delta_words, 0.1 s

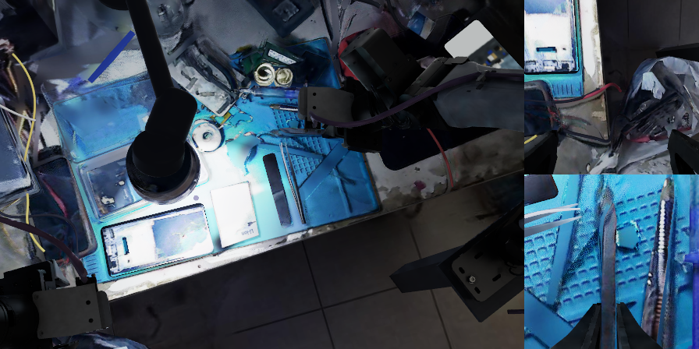R 107 853 278, -48 88 3, 3 -2 100, 10. L -252 740 -5, 23 97 6, 22 1 -98, 71. Camera 875, 0 97 23, 100 0 0

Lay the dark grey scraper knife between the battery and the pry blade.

R left 2 up 31 near 2 tipnear 1 tipleft 1 close 6 L close 1
